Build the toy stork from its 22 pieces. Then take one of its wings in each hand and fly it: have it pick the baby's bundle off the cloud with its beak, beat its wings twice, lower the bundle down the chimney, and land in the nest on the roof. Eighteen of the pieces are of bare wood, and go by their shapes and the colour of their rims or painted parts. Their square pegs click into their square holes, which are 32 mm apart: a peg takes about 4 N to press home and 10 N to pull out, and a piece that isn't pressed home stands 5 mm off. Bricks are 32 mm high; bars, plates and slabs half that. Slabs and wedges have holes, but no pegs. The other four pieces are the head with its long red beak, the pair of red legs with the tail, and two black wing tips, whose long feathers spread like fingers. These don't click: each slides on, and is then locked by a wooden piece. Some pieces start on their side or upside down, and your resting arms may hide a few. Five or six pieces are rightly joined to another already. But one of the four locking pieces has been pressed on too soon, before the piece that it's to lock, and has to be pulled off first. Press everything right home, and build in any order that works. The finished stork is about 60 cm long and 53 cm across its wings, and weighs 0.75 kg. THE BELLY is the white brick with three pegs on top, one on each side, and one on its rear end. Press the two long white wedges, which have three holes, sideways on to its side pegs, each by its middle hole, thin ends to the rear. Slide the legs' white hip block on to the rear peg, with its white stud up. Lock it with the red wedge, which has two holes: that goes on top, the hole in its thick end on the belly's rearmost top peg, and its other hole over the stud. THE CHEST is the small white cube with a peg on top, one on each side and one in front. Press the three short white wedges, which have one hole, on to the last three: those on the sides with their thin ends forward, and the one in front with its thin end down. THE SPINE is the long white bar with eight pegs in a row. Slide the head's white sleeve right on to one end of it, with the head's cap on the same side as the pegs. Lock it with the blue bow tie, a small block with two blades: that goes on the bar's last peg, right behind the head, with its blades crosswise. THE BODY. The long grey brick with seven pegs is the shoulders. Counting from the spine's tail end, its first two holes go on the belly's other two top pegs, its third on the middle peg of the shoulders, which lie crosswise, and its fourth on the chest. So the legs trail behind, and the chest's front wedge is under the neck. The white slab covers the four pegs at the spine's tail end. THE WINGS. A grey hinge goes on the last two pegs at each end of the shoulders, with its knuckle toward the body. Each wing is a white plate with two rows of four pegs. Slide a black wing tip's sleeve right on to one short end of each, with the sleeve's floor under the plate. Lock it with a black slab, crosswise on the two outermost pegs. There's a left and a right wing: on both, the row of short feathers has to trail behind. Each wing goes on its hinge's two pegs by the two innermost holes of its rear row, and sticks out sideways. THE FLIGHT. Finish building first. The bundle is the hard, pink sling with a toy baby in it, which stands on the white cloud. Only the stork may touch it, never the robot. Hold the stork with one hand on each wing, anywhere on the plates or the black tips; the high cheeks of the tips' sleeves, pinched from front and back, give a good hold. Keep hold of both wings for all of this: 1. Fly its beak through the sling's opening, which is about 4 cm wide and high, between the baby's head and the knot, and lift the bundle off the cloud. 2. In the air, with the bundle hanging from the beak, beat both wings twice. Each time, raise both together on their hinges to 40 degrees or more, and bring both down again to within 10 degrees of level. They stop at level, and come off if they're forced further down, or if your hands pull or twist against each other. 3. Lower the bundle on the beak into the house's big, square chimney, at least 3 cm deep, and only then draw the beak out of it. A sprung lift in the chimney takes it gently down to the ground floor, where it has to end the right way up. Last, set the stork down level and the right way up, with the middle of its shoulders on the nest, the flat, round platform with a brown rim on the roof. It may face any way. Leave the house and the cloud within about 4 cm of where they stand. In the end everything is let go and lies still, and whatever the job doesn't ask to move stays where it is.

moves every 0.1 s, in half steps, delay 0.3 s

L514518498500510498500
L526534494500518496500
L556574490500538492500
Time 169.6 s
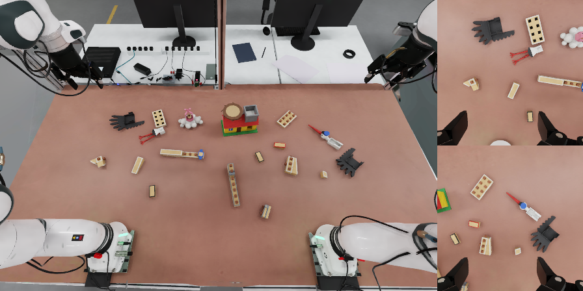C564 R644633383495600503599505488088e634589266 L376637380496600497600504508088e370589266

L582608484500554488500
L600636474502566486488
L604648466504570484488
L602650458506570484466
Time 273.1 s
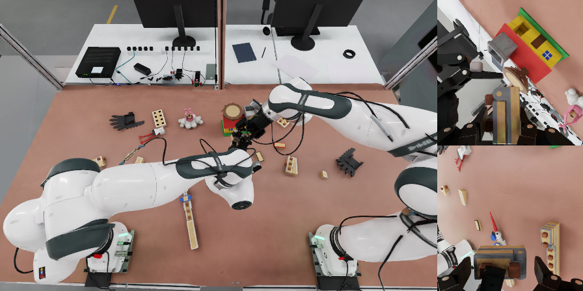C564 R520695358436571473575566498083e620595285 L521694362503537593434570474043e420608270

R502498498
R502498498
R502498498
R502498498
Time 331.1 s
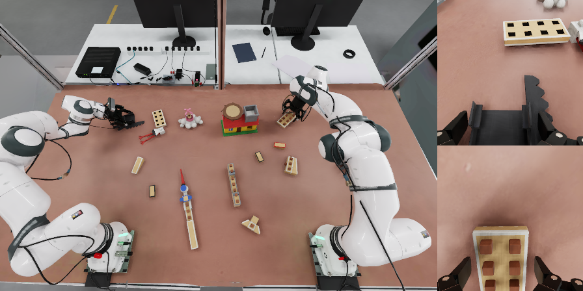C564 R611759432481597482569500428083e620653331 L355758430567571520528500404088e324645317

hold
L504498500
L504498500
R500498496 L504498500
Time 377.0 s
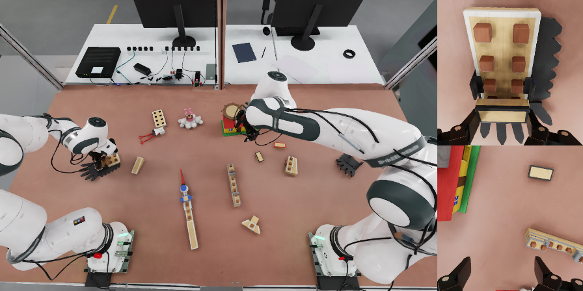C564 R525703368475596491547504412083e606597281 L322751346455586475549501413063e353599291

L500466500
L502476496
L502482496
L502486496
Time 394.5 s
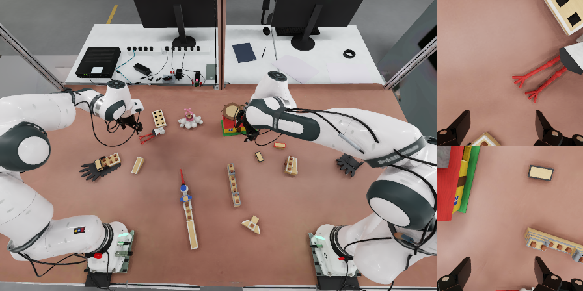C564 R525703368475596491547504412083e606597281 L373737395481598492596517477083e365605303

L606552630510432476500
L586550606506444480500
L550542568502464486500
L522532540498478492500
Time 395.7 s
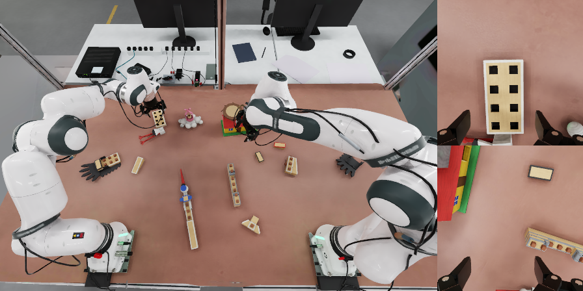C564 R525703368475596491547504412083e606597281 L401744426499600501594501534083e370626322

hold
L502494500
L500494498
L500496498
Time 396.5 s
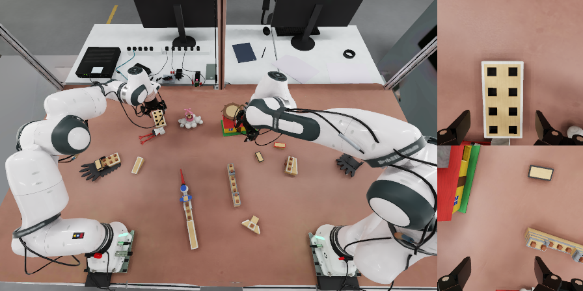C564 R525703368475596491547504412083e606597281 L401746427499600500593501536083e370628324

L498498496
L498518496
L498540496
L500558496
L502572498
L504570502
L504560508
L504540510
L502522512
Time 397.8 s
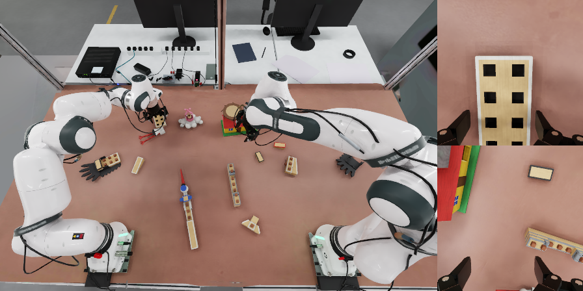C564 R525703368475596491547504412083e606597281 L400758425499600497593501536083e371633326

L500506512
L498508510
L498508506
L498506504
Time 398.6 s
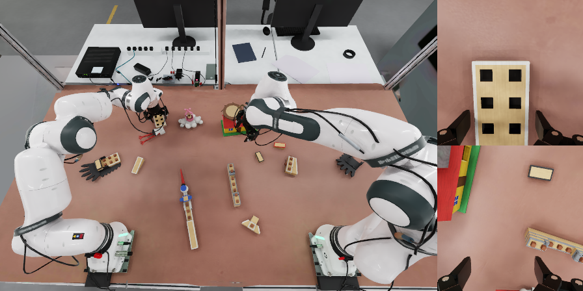C564 R525703368475596491547504412083e606597281 L400759426499600500593501536083e371633327

hold
hold
hold
hold
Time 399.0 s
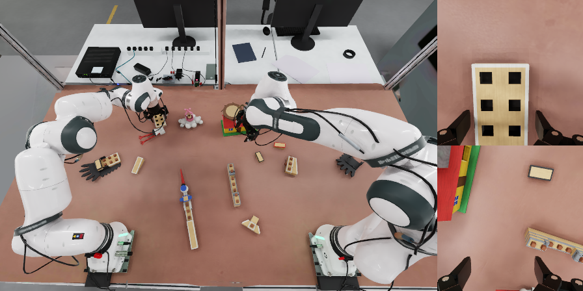C564 R525703368475596491547504412083e606597281 L400759427499600500593501536083e371634327

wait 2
L500500496500498498460
L500500496500498498460
L500500496500500498460
L500500496500500498460
L500500496498500498460
L500500496498500498460
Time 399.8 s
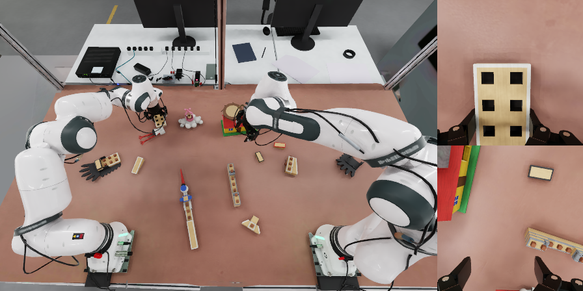C564 R525703368475596491547504412083e606597281 L400759427499600500593501536065e371634327

L502500496498500498460
L502500496
L502500496
L502500496
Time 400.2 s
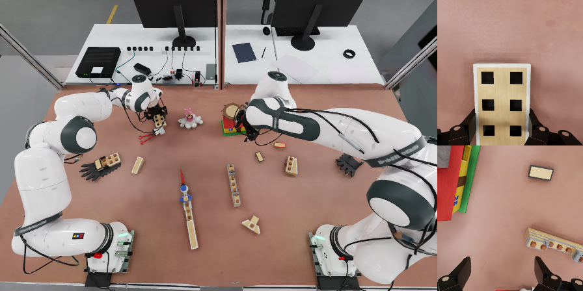C564 R525703368475596491547504412083e606597281 L400759427499600500593500536064e371634327

L502500496
R486492498496502514500 L502488498500502500490
R474484496494506526500 L502476502502502502490
R446472492488510552500 L508444496502498498490
R428464488484514574500 L512414492502496496490
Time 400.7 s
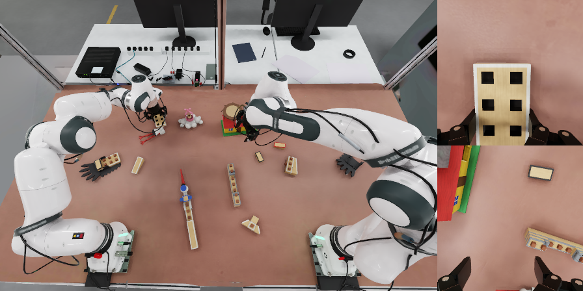C564 R525703368474596491547504412083e606597281 L400758427500600500593500536064e370634327

R418466484480516588500 L538388466504482480490
R420474482478518592500 L562376438504468466490
R420486480476518592500 L584378404504456452490
R416498478472516592500 L594384386504448444490
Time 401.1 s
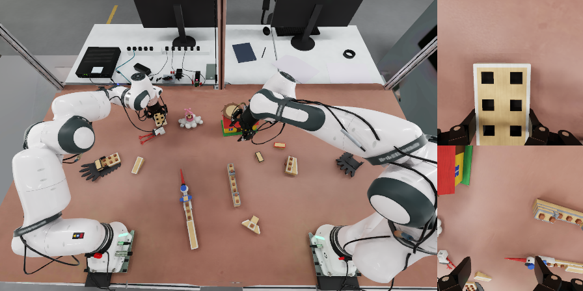C564 R515698367448584485541509409083e607598282 L403754428502600501593498537064e370631325

R412516482474512582500 L598392372500444440490
R408532488476510570500 L596400368494442438490
R420540494484508546500 L594406370490444438490
R430536498490506526500 L592410376488446438490
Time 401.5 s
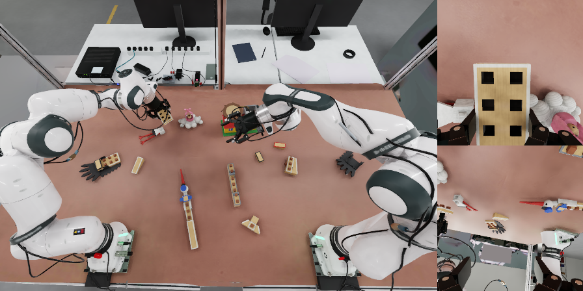C564 R501692363412544482527514405083e608599287 L419736418529596504580474554064e365618316

R454524504494504510500 L590416382484450440490
R472508508 L588420386480452440490
R490504508 L590424390476456438490e474464438
R496506508 L592426394472460436490e466478454
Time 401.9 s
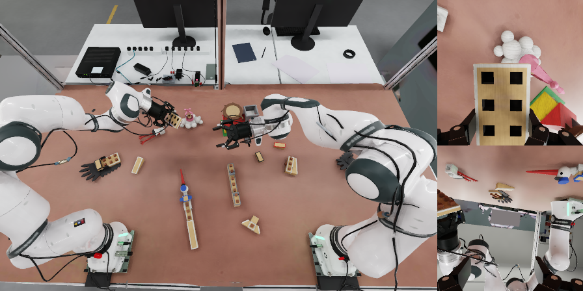C564 R491696360404519482521512403083e603606295 L436722402557582509551456574064e359606304

R500510506 L596428396468464434490
R500512504 L604426396464468430490
R500514504 L608426398462476426490
R500514502 L610428404460480422490
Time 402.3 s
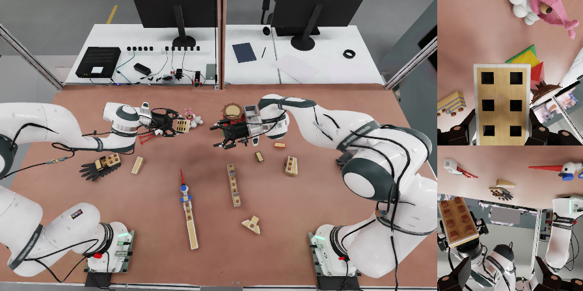C564 R487696361403517481521513403083e602607296 L454709384580557515515455588064e353601296

R500512502 L590440428466484432490
R500508502 L570452446472488442490e442566560
L540470474482492462490
L520486494490494478490
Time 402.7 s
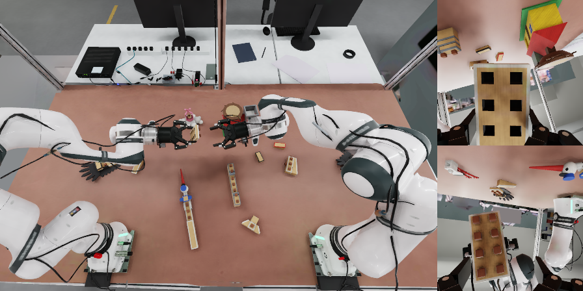C564 R487697361403517482520512403083e602608297 L473697364595527519488475596064e347603296

L506498506496494490490
L502502510498494496490
L502504510
L502504508
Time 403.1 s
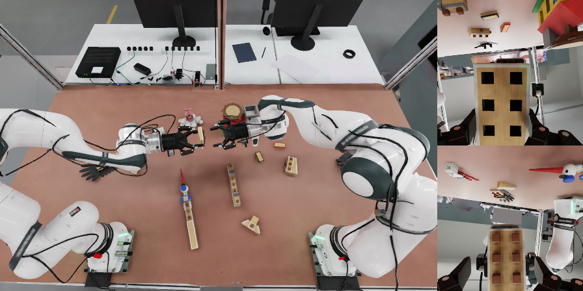C564 R487698361403518483519511403083e602608297 L480692358598510519482488598064e341609301

L502504508
L502504506
L502502504
L502500504
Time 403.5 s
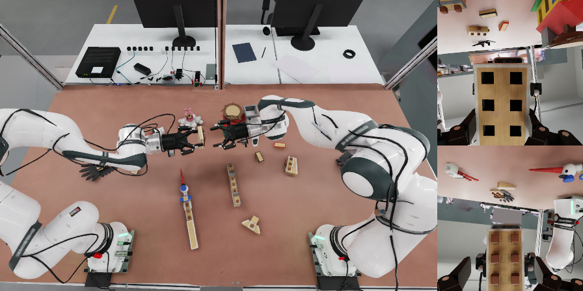C564 R487698361403518483519511402083e602608297 L480692359597509521481489597064e341610302

L502498504
L502498504
L500498504
hold
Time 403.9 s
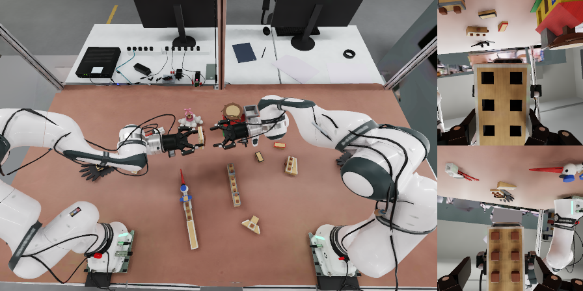C564 R487698361403518483519511402083e602608297 L480693359597509521480489597064e341610302

hold
hold
hold
R482502494500498500500
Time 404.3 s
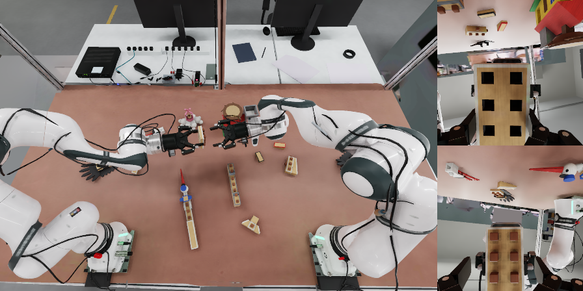C564 R487697361403518483519511402083e601608297 L480692359597509521480488597064e341610302

R462504492
R446508490
R434514490
R436520494
R444524496
R462524502
R476520508
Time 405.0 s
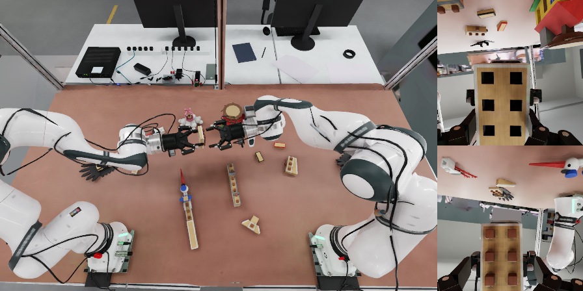C564 R481696359403518482520511403083e600608297 L480692359597509521480488597064e341610302

R486516510
R488514510
R490512508
R490512508
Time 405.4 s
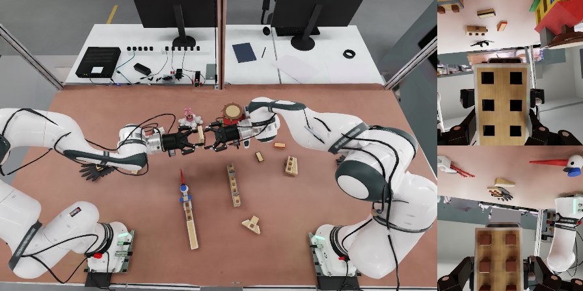C564 R477697358403518482520511403083e598610297 L480692359597509521480488597064e341610302

R490512506
R492512504
R494508502
R498502500
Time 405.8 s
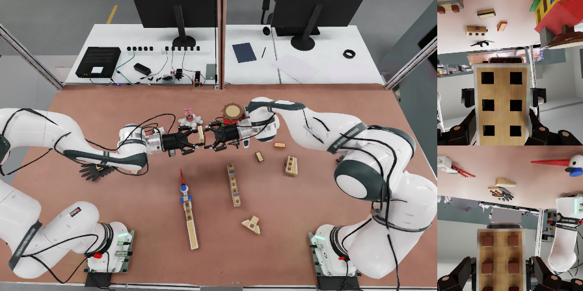C564 R476698359403518482520511403083e598611298 L480692359597509521480488597064e341610302

hold
R504496500
R504496498
R504496498
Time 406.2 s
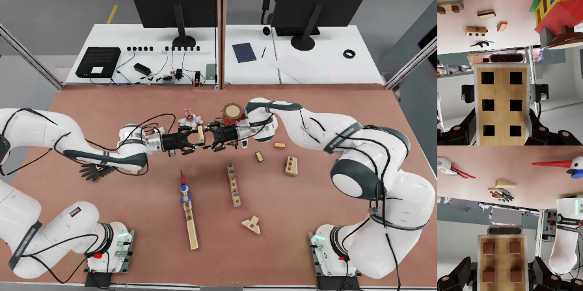C564 R475700359403518482520510403083e596612299 L480692359597509521480488597064e341610302

R504496496
R504496496
R504496496
R504496496
R504496496502498502460
R504496496502498502460
R504496496502500502460
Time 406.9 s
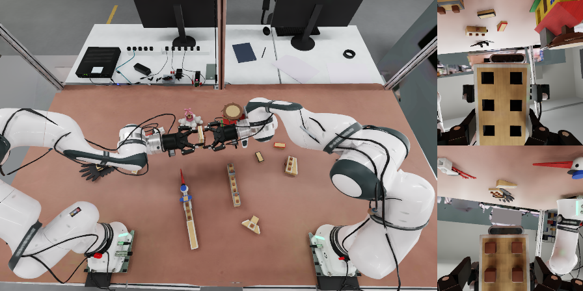C564 R475700360403518482520511403083e596612299 L480692359597509521480488597064e341610302

R502498496502500502460
R502498498502500502460
R502498498502500502460
R502498498502500502460
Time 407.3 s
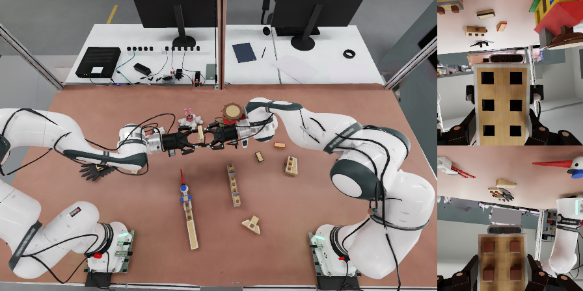C564 R475699359403517482520511403064e596612299 L480692360597509522479488597064e341610302

R502498498
R502498498
hold
hold
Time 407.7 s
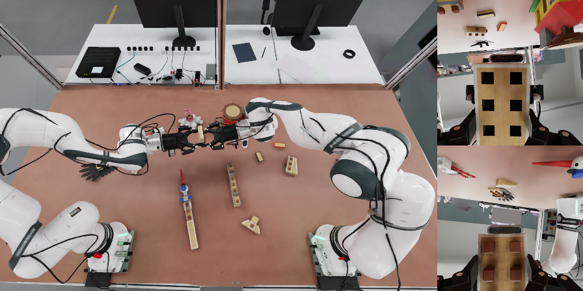C564 R475699359403517482520511403064e596612299 L480692360597509522480488597064e341610302

L500500500500500500519
L500502500500500500519
L500502500500500500519
L500502500498500500514
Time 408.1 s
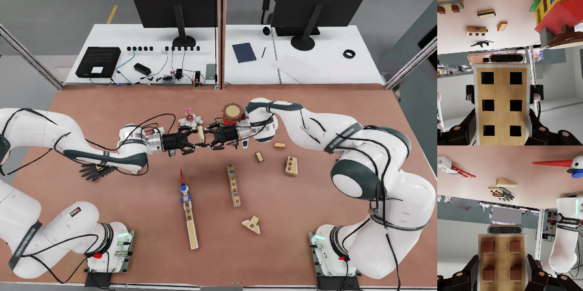C564 R475699359403517482520511403064e597612298 L480692359597509521480488597064e341610302

hold
hold
hold
hold
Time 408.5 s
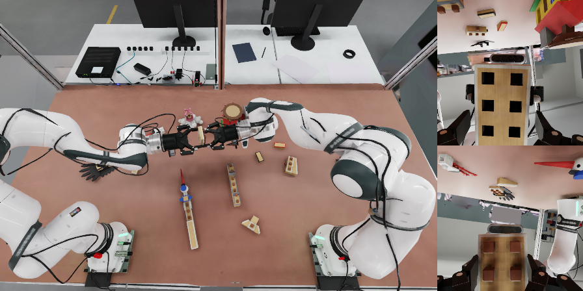C564 R475699359403517482520514403064e597612298 L480692359597509521480488597083e341610302

hold
hold
hold
L486500498
L474500496
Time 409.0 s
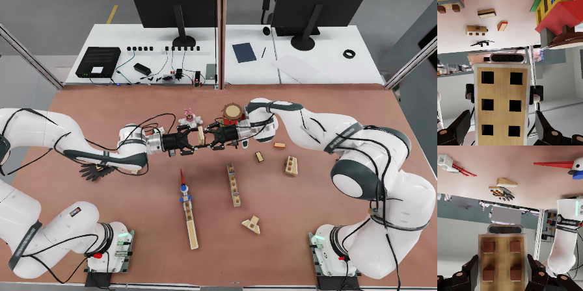C564 R476699359403517482520513403064e597612298 L480692359597509521480489597083e341610302

R500508490510500490490 L446496488
R502518480522500482490 L422492480
R510540448548498464490 L422488478
R518558416574494448490 L430488476
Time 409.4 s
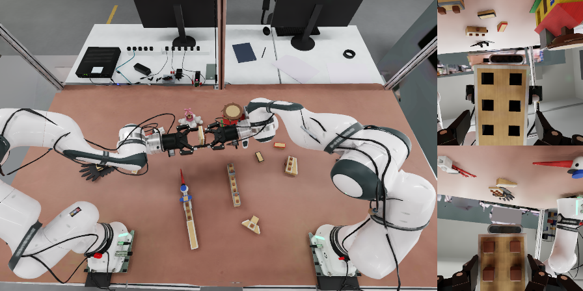C564 R476699359403517482520512403064e597612298 L479693360597509521480489597083e340610301

R526572388590484434490 L458490478
R532574374596476428490 L482490480e494484472
R538578374596466424490 L498490482e504486484
R542582384592458422490 L502490484
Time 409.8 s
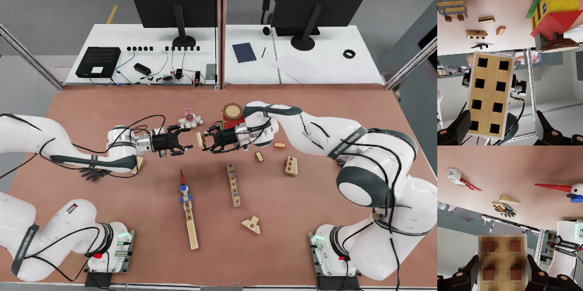C564 R476705355407535489521528406064e596608292 L468692359597510523479489597083e333609296

R542586400582454424490 L502492486
R530564432560462444490 L500492488
R524558448548468452490 L498496490
R520546468540472462490 L496498494
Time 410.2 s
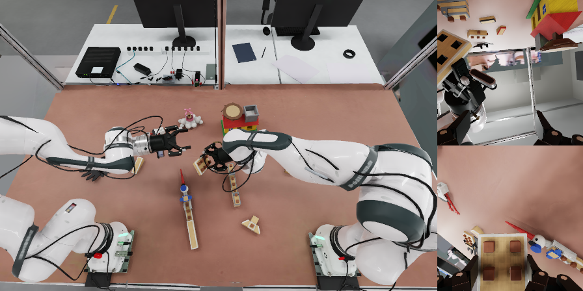C564 R480716337426567499546550427064e595601278 L467692358597510523478490597083e332609294

R522552468538470456490 L496502498
R516548468534470458490 L498504500
R514562450538462448490
R508552456532468456490
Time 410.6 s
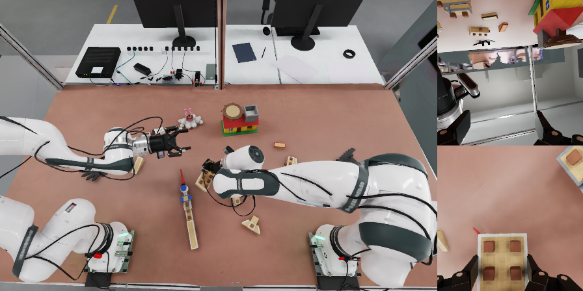C564 R485726324449586508574548453064e591601270 L467691356597508521480489597083e332609293

R508568444534460446490
R510584436536450434490
R506594446532452434490
R492596462530458444490
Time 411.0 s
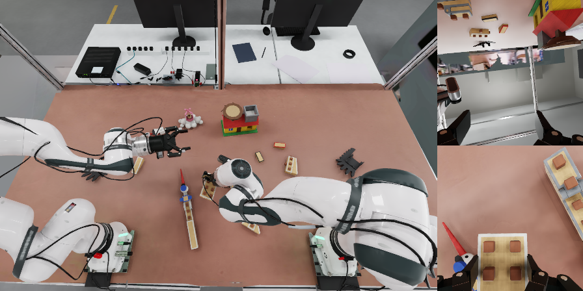C564 R489735316469594514590534471064e586603261 L467691356597509521480489597083e333607292

R478590494524470464490
R476582518518480480490
R476562530514488490490
R476542528512490496490
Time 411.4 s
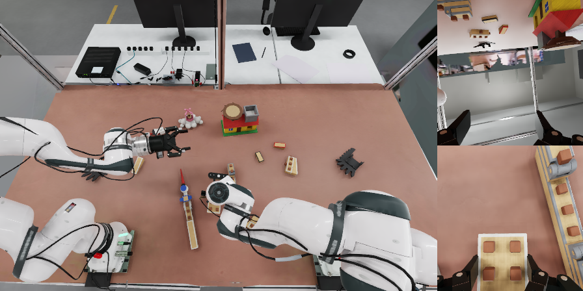C564 R494746304493598519599509491064e579607251 L467691356597509521480489597083e333607292

R472522520508490500490
R470510514506490502490
R470506510506490502490
R470506510506490502490
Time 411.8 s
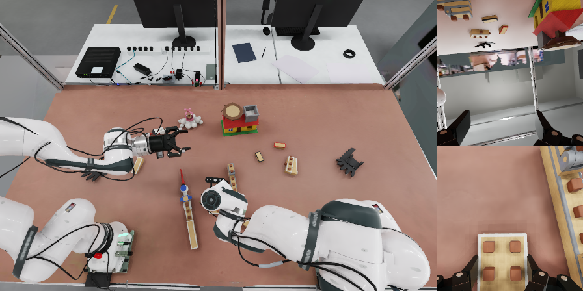C564 R494758304501597523600500496064e571616248 L467691356597509521480489597083e333607292

R472504510506490502490 L500498504
R472504510506490502490 L500498504
R472504510506490502490 L500498504
R472504510506490502490 L500498504
R476504510506490500490 L500498504
R482504510506492500490 L500498504
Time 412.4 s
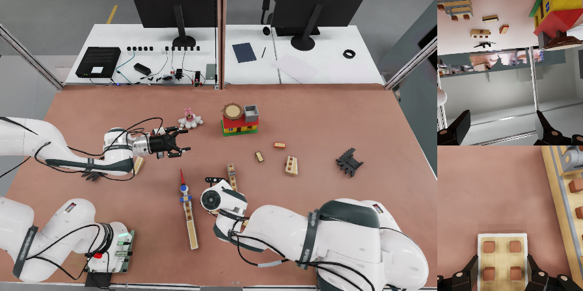C564 R494759305501597524600500496064e570616248 L467691356597509521480489597083e333607292

R490504508504496500490 L500498504
R496504504
R500504504
R502504502
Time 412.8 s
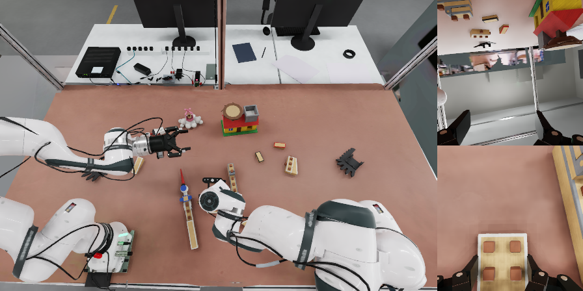C564 R491759305499597526600501499064e569618248 L467691356597509521480489597083e333607292

R502504502
R502504502
R502504502
R502504502
R502504502
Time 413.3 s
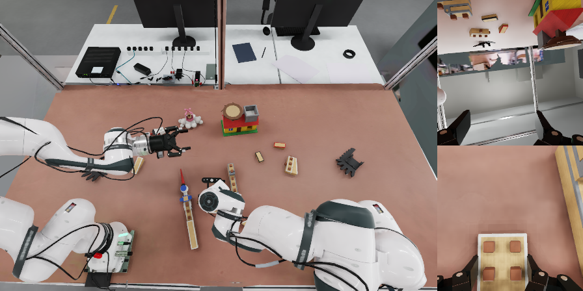C564 R490759306499597526600501500064e569618248 L467691356597509521480489597083e333607292

R502504502
R502504502
R502504502
R502504502500500498519
R502504502500500498519
R502504502500500498519
R502502502500500500513
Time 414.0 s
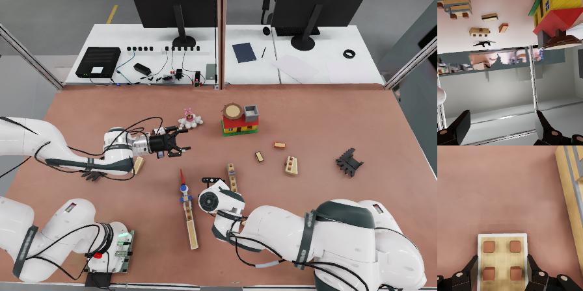C564 R490759306499597526600501500064e569618248 L467691356597509521480489597083e333607293

hold
R500490498
R502488496
R502488496
